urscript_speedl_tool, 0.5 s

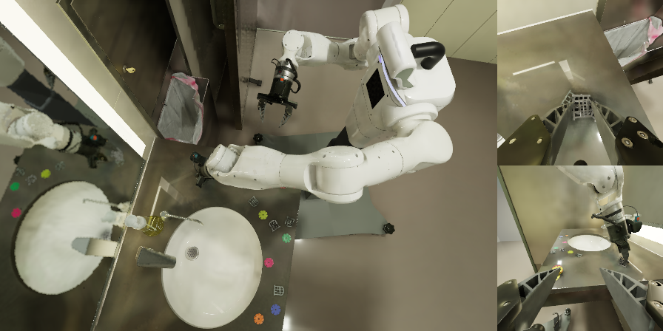R 82 929 464, -26 26 -93, -96 0 27, 58. L -167 1040 318, -37 90 22, 49 -1 87, 33. Camera 1071, 0 95 31, 100 0 0

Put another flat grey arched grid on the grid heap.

speedl(in_tool([0.000, 0.000, 0.000, 0.00, 0.00, 0.00]), a=5) # right
rq_move(82) # right
speedl(in_tool([0.007, -0.003, 0.010, -0.02, 0.00, 0.03]), a=5) # left
rq_move(170) # left
